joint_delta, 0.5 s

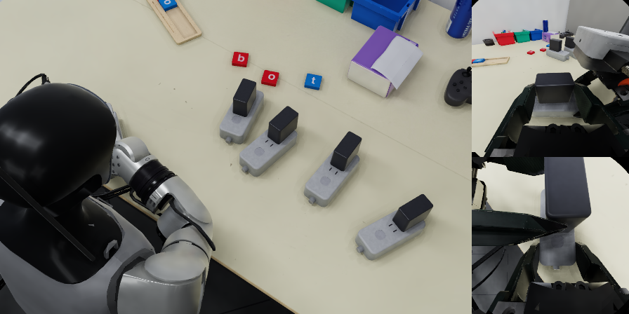R joints -61 15 59 22 76 53 -51, 220 184 22, 39 47 -79, 78 -63 2, 50. L joints 13 28 28 -7 -23 8 -62, 242 225 74, 76 -61 -22, -62 -78 2, 56. Camera -134 -335 966, 43 29 -85, 56 -83 0

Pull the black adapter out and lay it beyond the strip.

R507495492490519527490489 L506514517452479541508488
